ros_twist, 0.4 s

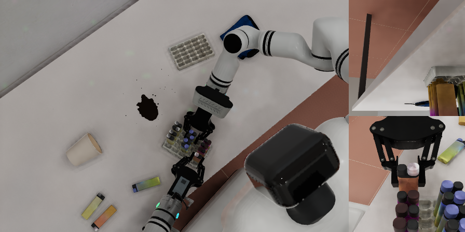R 261 -35 20, -16 63 -76, 97 25 0, 26. L 202 12 74, 26 -89 -37, 96 28 1, 22. Camera 117 178 1203, 18 -18 -97, -70 -71 0

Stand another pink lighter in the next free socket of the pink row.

right_twist: {linear: {x: 0.000, y: 0.000, z: 0.000}, angular: {x: 0.00, y: 0.00, z: 0.00}}
right_gripper: {position: 0.026}
left_twist: {linear: {x: 0.003, y: -0.009, z: -0.014}, angular: {x: 0.01, y: 0.01, z: 0.01}}
left_gripper: {position: 0.000}
